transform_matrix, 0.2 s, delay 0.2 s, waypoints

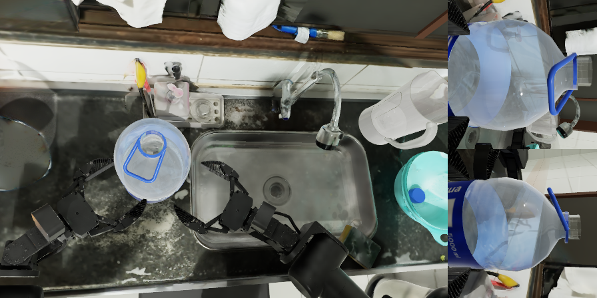R 404 152 162, 53 83 -14, 84 -54 0, 105. L 415 260 155, 60 -78 -21, -79 -61 -1, 101. Camera 297 203 865, 25 -20 -95, -5 -98 19
right matrix: 0.076 0.841 0.535 0.404 0.118 -0.540 0.833 0.152 0.990 0.000 -0.140 0.162; gripper: 0.105
left matrix: 0.123 -0.794 0.596 0.415 -0.169 -0.608 -0.775 0.260 0.978 -0.005 -0.209 0.155; gripper: 0.101

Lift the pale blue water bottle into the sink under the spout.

right matrix: 0.075 0.842 0.534 0.404 0.121 -0.539 0.834 0.153 0.990 0.002 -0.142 0.162
left matrix: 0.123 -0.799 0.589 0.416 -0.169 -0.602 -0.781 0.261 0.978 -0.004 -0.209 0.155; gripper: 0.099
